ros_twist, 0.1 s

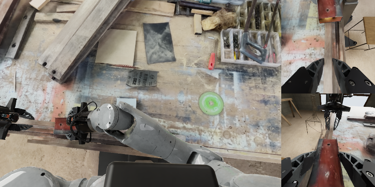R 182 299 88, -5 80 -60, 100 7 1, 63. L 190 470 64, -2 -38 -93, -100 6 0, 21. Camera 101 22 824, 29 1 -96, 4 -100 0

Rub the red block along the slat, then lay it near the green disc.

right_twist: {linear: {x: -0.007, y: -0.063, z: 0.000}, angular: {x: 0.00, y: 0.00, z: 0.00}}
right_gripper: {position: 0.046}
left_twist: {linear: {x: 0.000, y: 0.000, z: 0.000}, angular: {x: 0.00, y: 0.00, z: 0.00}}
left_gripper: {position: 0.005}
